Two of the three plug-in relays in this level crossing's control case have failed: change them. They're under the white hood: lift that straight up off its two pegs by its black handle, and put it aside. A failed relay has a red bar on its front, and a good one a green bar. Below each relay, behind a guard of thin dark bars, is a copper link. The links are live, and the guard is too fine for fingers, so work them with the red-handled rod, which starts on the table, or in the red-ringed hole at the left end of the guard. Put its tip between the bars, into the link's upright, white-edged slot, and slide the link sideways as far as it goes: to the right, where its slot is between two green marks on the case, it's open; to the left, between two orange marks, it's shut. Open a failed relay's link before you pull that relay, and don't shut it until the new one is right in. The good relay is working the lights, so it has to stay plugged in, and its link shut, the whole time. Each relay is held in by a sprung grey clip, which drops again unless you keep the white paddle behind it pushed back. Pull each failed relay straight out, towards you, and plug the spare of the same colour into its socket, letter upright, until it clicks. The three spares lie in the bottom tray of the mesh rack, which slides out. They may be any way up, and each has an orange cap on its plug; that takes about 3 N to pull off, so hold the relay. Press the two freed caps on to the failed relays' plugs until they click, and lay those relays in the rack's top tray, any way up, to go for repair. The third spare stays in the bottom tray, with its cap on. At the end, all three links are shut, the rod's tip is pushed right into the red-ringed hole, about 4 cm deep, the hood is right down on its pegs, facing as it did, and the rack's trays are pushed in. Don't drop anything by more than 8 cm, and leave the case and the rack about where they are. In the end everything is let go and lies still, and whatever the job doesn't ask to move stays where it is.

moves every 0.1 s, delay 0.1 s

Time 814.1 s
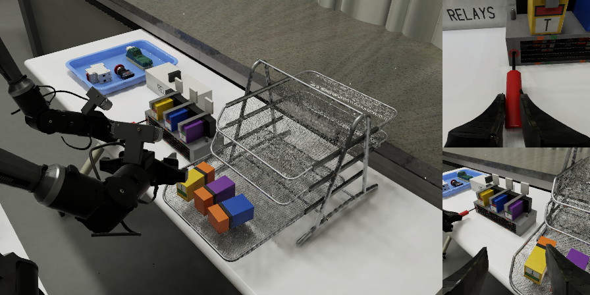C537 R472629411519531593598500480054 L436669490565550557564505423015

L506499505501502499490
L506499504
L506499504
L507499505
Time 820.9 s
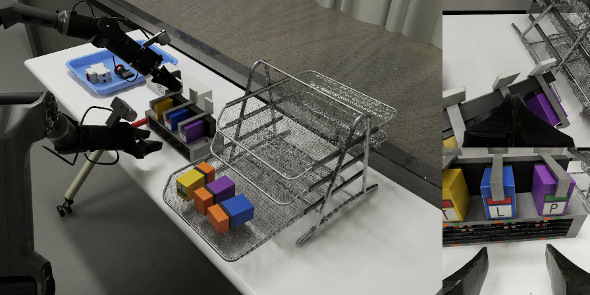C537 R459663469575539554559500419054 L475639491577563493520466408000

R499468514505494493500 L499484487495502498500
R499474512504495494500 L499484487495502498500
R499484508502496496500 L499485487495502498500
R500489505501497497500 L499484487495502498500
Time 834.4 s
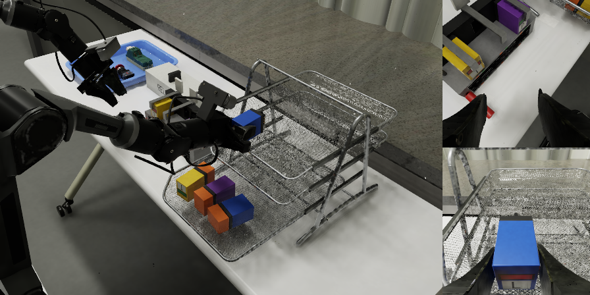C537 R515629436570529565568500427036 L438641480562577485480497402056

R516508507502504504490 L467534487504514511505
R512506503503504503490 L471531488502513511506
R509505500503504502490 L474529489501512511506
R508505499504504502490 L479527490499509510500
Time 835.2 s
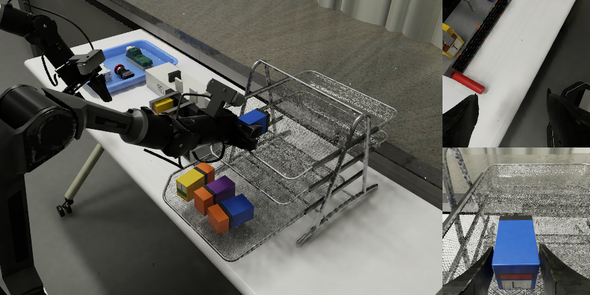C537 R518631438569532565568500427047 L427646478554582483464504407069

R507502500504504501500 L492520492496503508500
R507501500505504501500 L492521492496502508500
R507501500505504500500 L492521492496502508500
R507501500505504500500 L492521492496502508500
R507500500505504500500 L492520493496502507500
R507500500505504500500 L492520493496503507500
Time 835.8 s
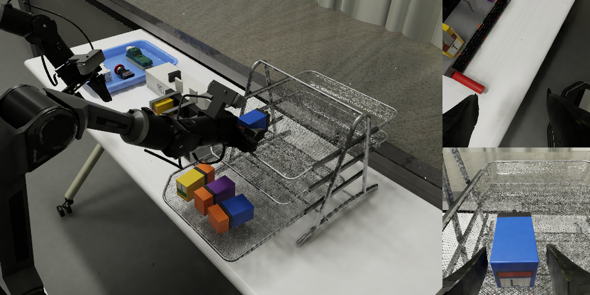C537 R518631438569533564568500427056 L426646478554583483464504407069

R499495493507504498500 L493518494497502507500
R492491486508504496500 L494517494497502506500
R482490477509504495500 L495517494496502506500
R476489473510504494500 L495517495497502506500
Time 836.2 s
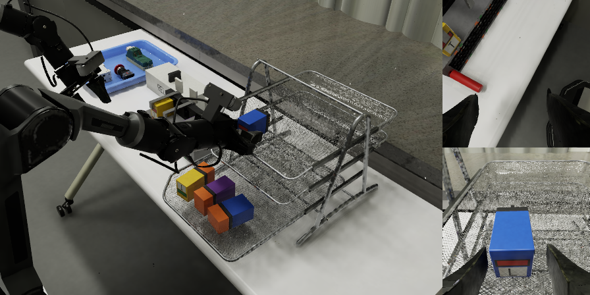C537 R516631435570532564567500426056 L426647478553583482463504407069

R476491474510503495500 L495516494497502506500
R475494474509503496500 L495516494496501506500
R474497474508503496500 L495516494496501506500
R472498472508504496500 L495516495497501506500
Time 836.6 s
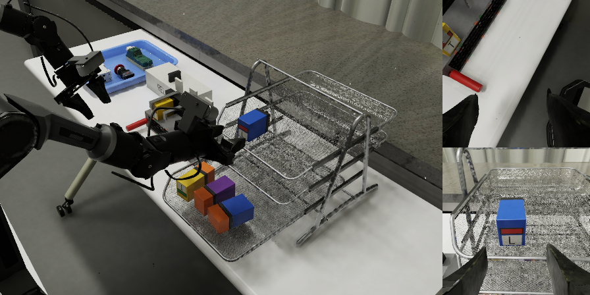C537 R506629426572525565567499426056 L426647478553583482463504407069

R476504468505504501500 L495516494497501506500
R481509465501505505500 L495516495497501506500
R489510472500505506500 L495516495497501506500
R500518477496505511500 L495516495496501506500
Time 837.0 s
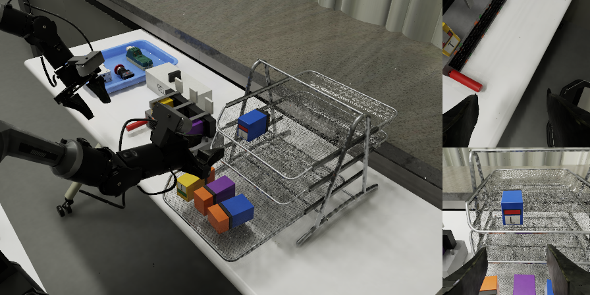C537 R496628416572524566568500426056 L426647478553583482463504407069

R509524480493506516500 L495516495496501506500
R512529481490507520500 L495516495497501506500
R513527484489507521500 L495516494497502506500
R513525485489507521500 L495516494496501506500
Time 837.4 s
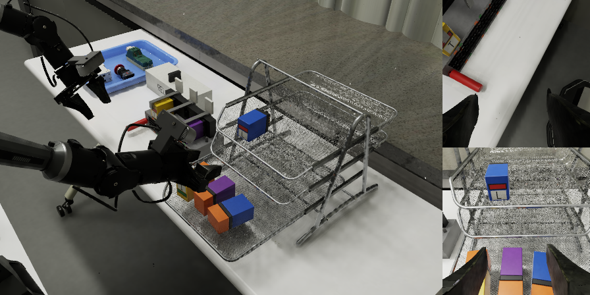C537 R496633409569541560565502424056 L426647478553583483463504407069

R512525485488506520500 L495516495496501506500
R511525487488506520500 L495516495497501506500
R510526489489506519500 L495516494497501506500
R508525493491506516500 L495516494496501506500
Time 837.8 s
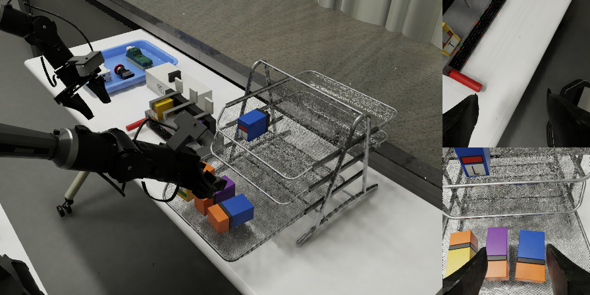C537 R498637404561562549562501421056 L426647478553583483463504407069

R507524495493506514500 L495516495496501506500
R506522496495506513500 L495516495497501506500
R505522497495505513500 L495516494497502506500
R505522498495505513500 L495516494496501506500
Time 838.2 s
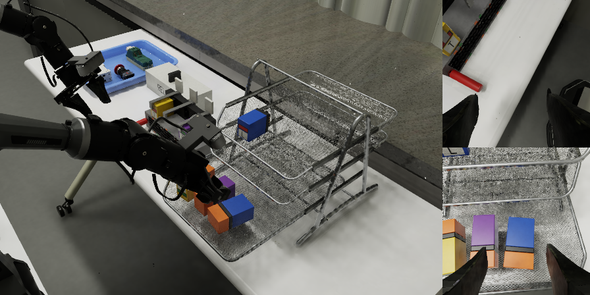C537 R500639400556573540559499419056 L426647478553583483463504407069

R503520500497504510500 L495516495496501506500
R503520500497504510500 L495516495497501506500
R503521500497505511500 L495516494497502506500
R502520501498505510500 L495516494496501506500
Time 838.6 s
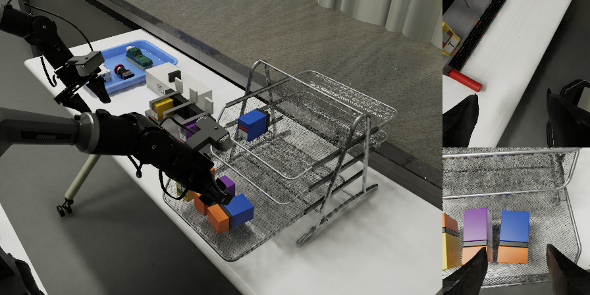C537 R501641399552578534558497419056 L426647478553583483463504407069

R501518502500504508500 L495516495497501506500
R500517504501503507500 L495516495497501506500
R500516505501503506500 L495516495496501506500
R500516505501503506500 L495516495496501506500
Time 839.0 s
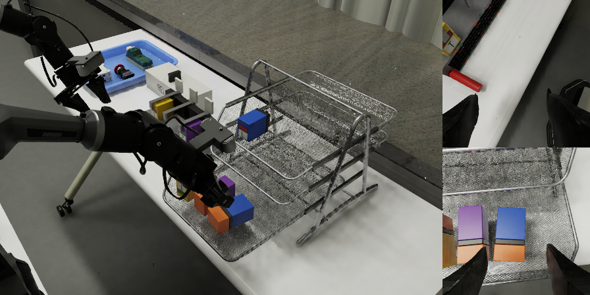C537 R501642398550580532557497418056 L426647478553583483463504407069

R500516505502503506500 L495516495497502506500
R499516506502502506500 L495516494497502506500
R499516506502502506500 L495516494496501506500
R499516506502502506500 L495516494496501506500
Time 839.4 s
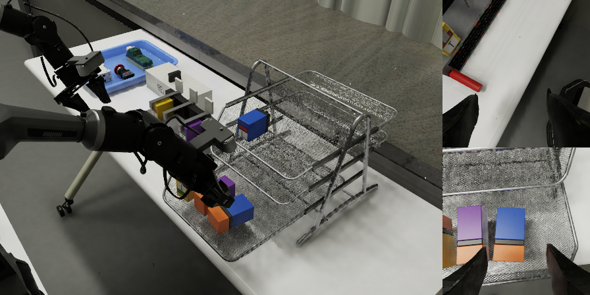C537 R502642398550581531557497418056 L426647478553583483463504407069

R499516505502503506500 L495516495496501506500
R499516505502503506500 L495516494497502506500
R499516505502503506500 L495516494497502506500
R499516505501502506500 L495516494496501506500
R500516505501502506500 L495516495496501506500
R500516505502502506500 L495516495497501506500
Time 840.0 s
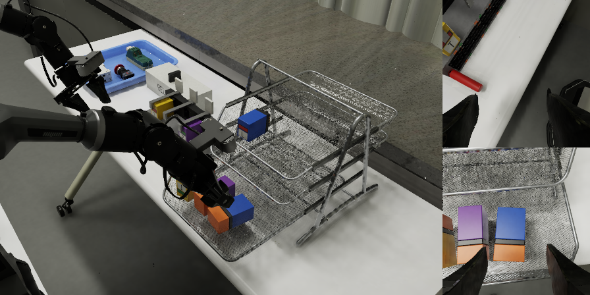C537 R501642398550581531557497418056 L426647478553583483463504407069

R499516505502503506500 L495516494497502506500
R499516506502503506500 L495516494496501506500
R499516506502503506500 L495516495496501506500
R499516506502502506500 L495516495497501506500
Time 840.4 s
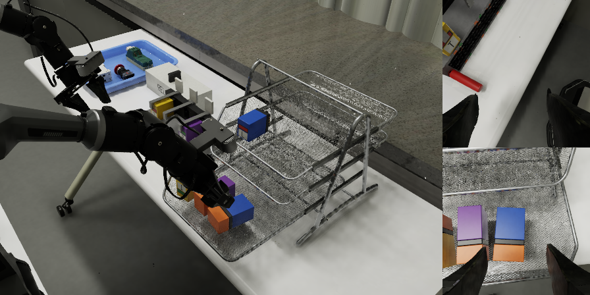C537 R502642398550581531556497418056 L426647478553583483463504407069

R499516506502502506500 L495516494497502506500
R499516506501502506500 L495516494496501506500
R499516506502502506500 L495516495496501506500
R499516505502502506500 L495516495497501506500
R499516505501502505500 L495516494497502506500
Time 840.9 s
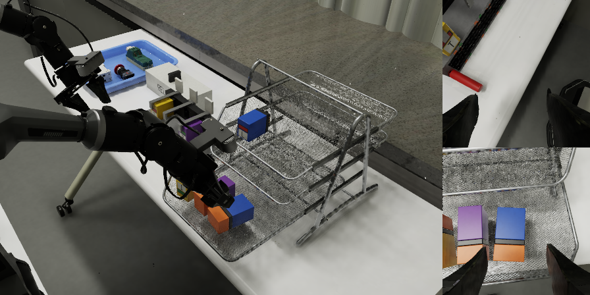C537 R502642398550581532557497418056 L426647478553583483463504407069

R499516505502503505500 L495516494496501506500
R499516506502503506500 L495516495496501506500
R499516506502502506500 L495516495497501506500
R499516506502502506500 L495516494497502506500
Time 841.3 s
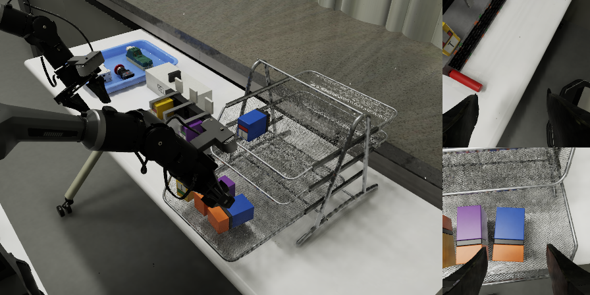C537 R502642397550581531557497418056 L426647478553583483463504407069

R499516506502502506500 L495516494496501506500
R499516506502503506500 L495516495496501506500
R499516506502503506500 L495516495497501506500
R499516506502502506500 L495516494497502506500
R499516506502502505500 L495516494496501506500
R499516506501502505500 L495516495496501506500
R499516506502503506500 L495516495497501506500
R499516506502502506500 L495516494497502506500
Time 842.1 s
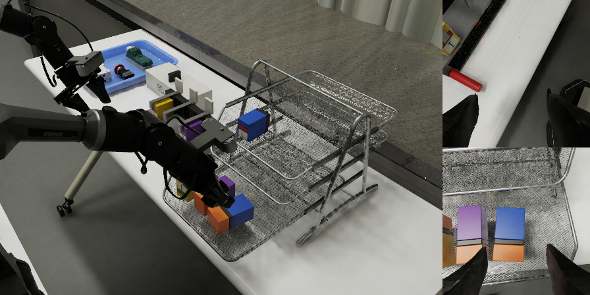C537 R502642397550581531557497418056 L426647478553583483463504407069

R499516506502502506500 L495516494496501506500
R499516506502502506500 L495516495496501506500
R499516506502503506500 L495516495497501506500
R499516506502503506500 L495516494497502506500
